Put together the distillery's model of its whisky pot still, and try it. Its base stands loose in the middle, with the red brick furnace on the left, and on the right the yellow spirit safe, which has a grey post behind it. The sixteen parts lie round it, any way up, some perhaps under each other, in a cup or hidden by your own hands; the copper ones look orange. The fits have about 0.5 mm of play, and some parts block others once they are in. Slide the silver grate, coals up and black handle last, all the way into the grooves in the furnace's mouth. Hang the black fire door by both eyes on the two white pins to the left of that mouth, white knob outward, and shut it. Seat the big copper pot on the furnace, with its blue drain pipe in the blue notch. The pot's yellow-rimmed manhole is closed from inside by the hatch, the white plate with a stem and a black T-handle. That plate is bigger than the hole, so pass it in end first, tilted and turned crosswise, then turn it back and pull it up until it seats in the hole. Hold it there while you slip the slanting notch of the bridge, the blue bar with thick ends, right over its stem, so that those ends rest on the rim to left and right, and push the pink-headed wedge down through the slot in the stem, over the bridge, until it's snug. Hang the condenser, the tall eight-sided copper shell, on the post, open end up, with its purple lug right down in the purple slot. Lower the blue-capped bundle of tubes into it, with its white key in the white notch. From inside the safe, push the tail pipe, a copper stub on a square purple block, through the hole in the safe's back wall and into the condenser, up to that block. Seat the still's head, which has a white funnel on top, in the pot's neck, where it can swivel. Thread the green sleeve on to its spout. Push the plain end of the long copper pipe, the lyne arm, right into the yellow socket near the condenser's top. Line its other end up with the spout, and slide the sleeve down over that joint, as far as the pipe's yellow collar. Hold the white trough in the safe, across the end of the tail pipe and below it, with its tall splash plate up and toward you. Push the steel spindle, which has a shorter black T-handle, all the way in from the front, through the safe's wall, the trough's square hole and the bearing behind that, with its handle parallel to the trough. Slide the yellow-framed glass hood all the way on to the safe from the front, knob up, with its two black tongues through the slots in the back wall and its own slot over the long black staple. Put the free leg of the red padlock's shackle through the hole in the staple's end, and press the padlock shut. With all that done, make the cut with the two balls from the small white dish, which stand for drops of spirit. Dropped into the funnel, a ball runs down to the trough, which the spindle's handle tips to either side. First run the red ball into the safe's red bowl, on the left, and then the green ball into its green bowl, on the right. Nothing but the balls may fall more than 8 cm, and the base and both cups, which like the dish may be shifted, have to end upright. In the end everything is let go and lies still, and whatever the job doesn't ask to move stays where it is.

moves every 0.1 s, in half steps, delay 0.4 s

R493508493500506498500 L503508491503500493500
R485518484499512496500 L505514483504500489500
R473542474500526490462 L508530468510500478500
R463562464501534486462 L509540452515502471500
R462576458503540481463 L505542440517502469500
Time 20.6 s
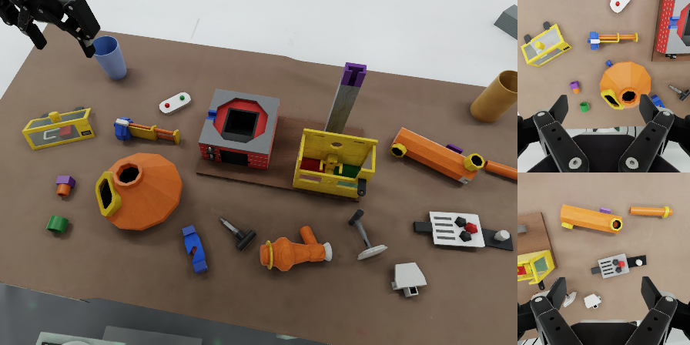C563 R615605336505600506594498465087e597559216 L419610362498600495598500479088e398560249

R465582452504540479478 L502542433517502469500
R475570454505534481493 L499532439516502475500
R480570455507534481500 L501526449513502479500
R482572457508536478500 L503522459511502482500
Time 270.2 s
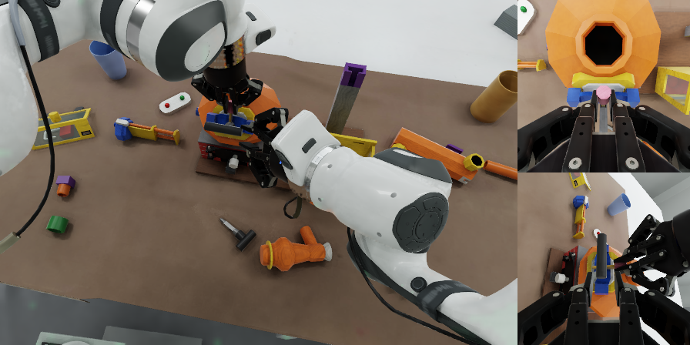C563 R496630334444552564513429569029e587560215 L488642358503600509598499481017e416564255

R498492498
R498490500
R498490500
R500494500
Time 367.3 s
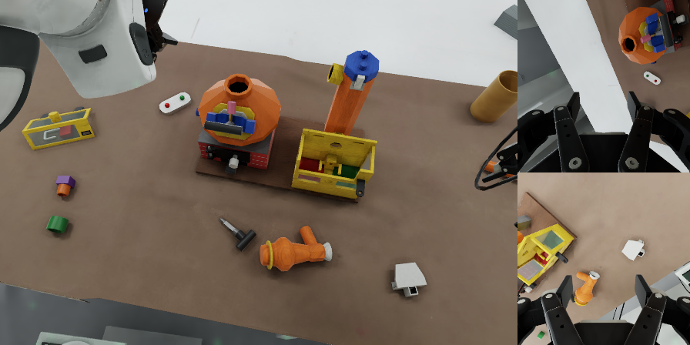C563 R593622298477597512549522416075e593561172 L475576344519572567451566443062e385562215

L436514471465480488500
L446514473468482490500
L440514474467478488500
L436516475465476488500
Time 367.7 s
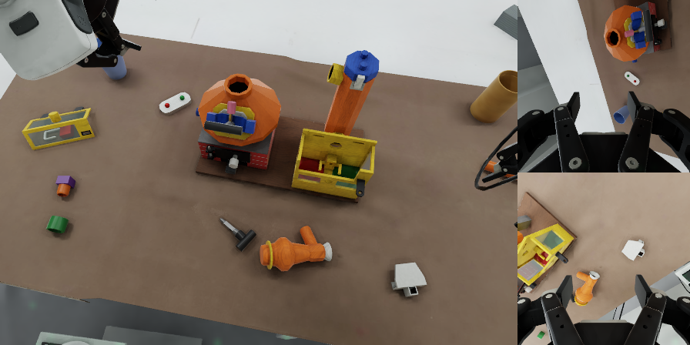C563 R593622298477597512549522416075e593561172 L463577342518579559462561430062e381563213

L447516475470478489500
L443518476468476490500
L440522474466474490500
L451520474470478491500
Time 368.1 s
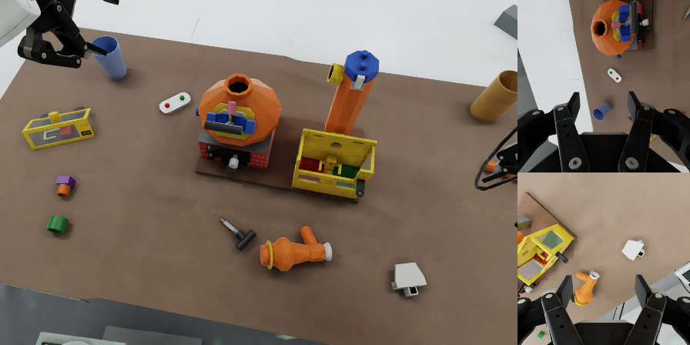C563 R593622298477597512549522416075e593561172 L451578341517585549473552419062e380563212

L447524477468476492500
L445528476466474492500
L455526478470478493500
L454530482468476494500
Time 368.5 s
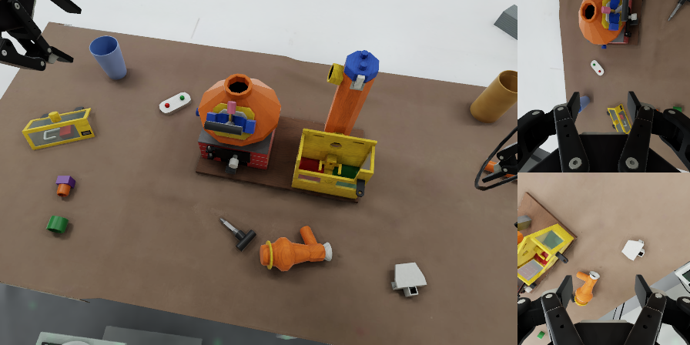C563 R593622298477597512549522416075e593561172 L439581339515591540487541410062e379563212

L452536482466472494500
L463534484469476496500
L461542489469474496500
L462550491465472498500
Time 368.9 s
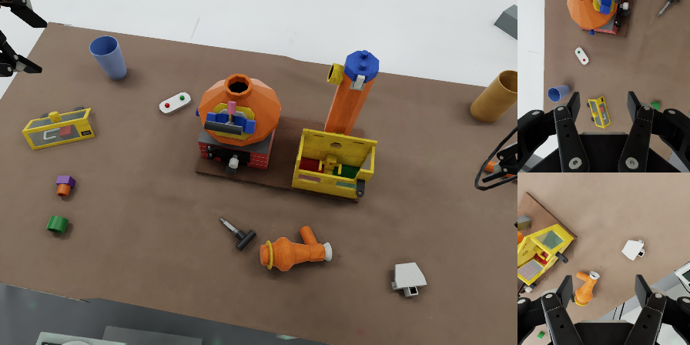C563 R593622298477597512549522416075e593561172 L427584337513595530500530405062e380564212

L470546493469476498500
L471554495467474498500e512488543
L470562493465470500500
L479556494469474499500
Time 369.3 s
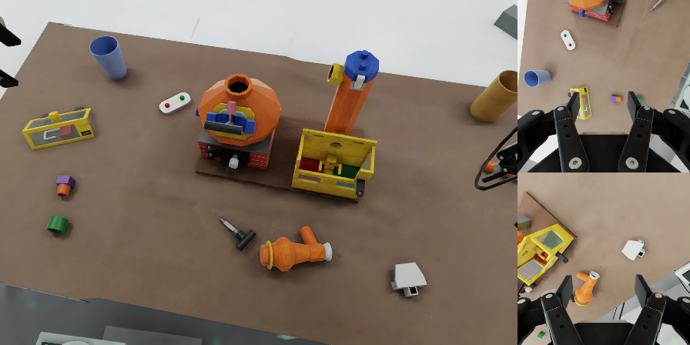C563 R593622298477597512549522416075e593561172 L418589335512597521513520403062e380563212

L479564494468474502500
L476572492466470504500
L482566491470474503500
L482574493469472506500
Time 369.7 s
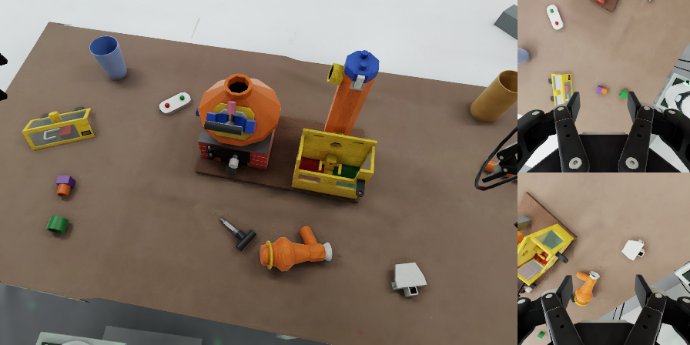C563 R593622298477597512549522416075e593561172 L408597334510599509529505404062e381562215

L484580491467470508500
L488570492471474507500
L491576494469474508500
L491582494469472510500
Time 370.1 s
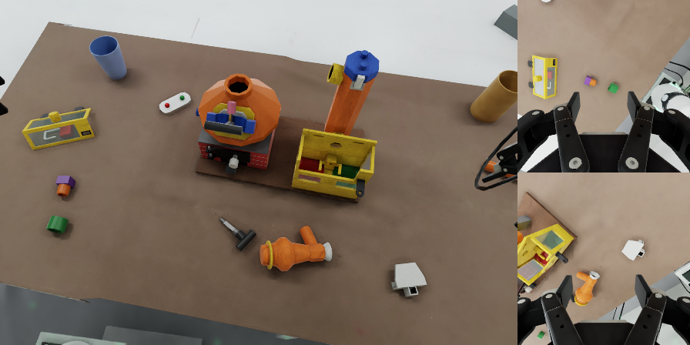C563 R593622298477597512549522416075e593561172 L402607333508600498542495410062e383561218

L495574493471474509500
L495580493470472512500
L495584493468470514500
L497574494472474511500
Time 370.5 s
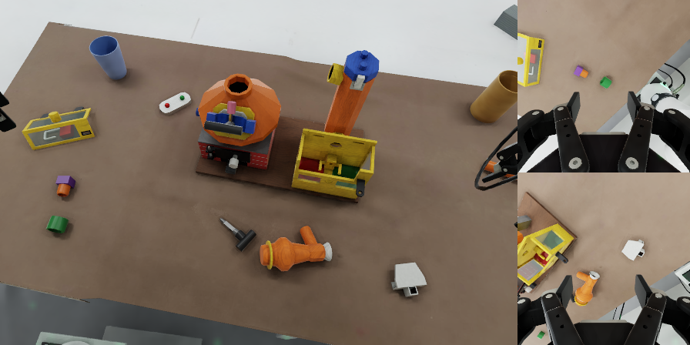C563 R593622298477597512549522416075e593561172 L397617332506599487555486418062e385560223

L497580494470474514500
L495586495470472516500
L497576496474476515500
L495582497473474517500
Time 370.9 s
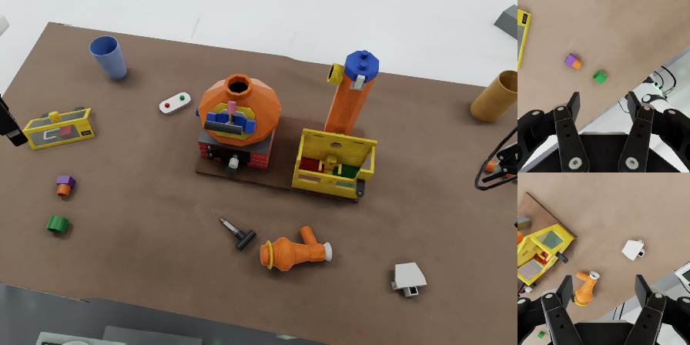C563 R593622298477597512549522416075e593561172 L395627331504597477566480427062e387559228

L493588497473472519500
L496578499475476517500
L493584497473476519500
L491588497474474523500
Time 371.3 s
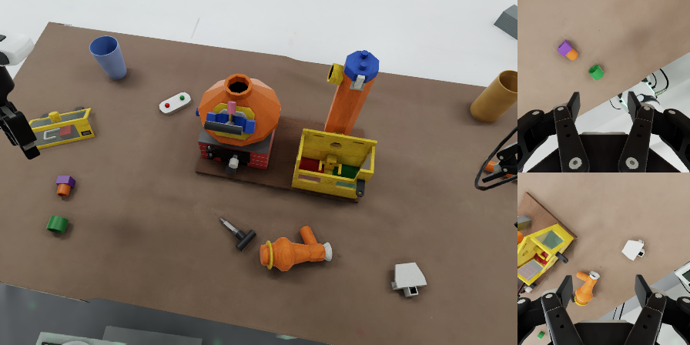C563 R593622298477597512549522416075e593561172 L392640330501594465578477441062e390559236

L493578497477478520500
L493584493476478523500
L490588490474476525500
L492578491476478523500
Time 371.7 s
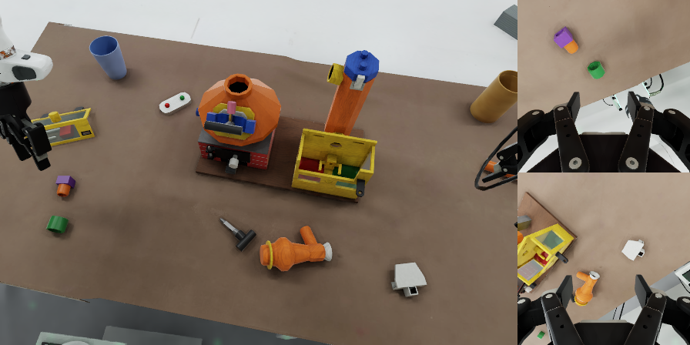C563 R593622298477597512549522416075e593561172 L390651328499589455586478455062e392560244

L491580483474478525500
L492578479476480527500
L494568479478482524500
L496560476482486522500
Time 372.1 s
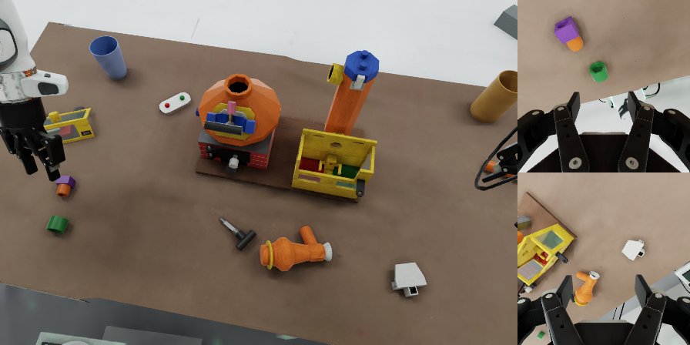C563 R593622298477597512549522416075e593561172 L389663327497584445593482469062e394561253

L496550476483488519500
L496542476487492517500
L496536478488494514500
L497530482490496512500
